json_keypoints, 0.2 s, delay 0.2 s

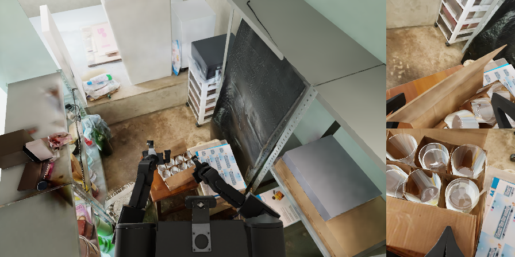R 413 -7 78, 53 41 -74, 61 -79 0, 0. L 499 176 136, 77 -32 -56, -17 -94 31, 97. Camera -110 39 1289, 55 -3 -84, -3 -100 2
{"right": {"points": [349.4, -55.8, 167.5, 406.8, 1.3, 78.4, 419.1, -14.5, 78.4]}, "left": {"points": [406.6, 214.5, 202.5, 489.0, 121.3, 153.9, 508.6, 231.4, 117.9]}}

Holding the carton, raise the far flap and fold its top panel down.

{"right": {"points": [350.1, -54.9, 161.0, 405.0, -0.4, 68.7, 417.2, -16.3, 68.8]}, "left": {"points": [352.1, 185.3, 209.2, 433.4, 90.2, 162.2, 454.7, 199.6, 124.8]}}
